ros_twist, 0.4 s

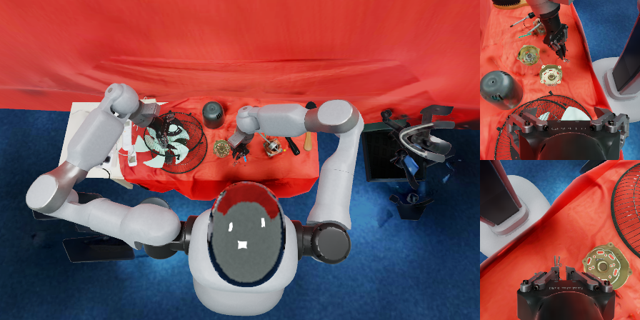R 369 49 31, -21 19 -96, 64 77 1, 12. L 389 271 208, -4 -47 -88, -100 9 0, 100. Camera -33 10 1287, 30 1 -95, 5 -100 0

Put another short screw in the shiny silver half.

right_twist: {linear: {x: -0.030, y: 0.029, z: -0.034}, angular: {x: -0.01, y: 0.02, z: -0.06}}
right_gripper: {position: 0.011}
left_twist: {linear: {x: 0.000, y: 0.000, z: 0.000}, angular: {x: 0.00, y: 0.00, z: 0.00}}
left_gripper: {position: 0.099}
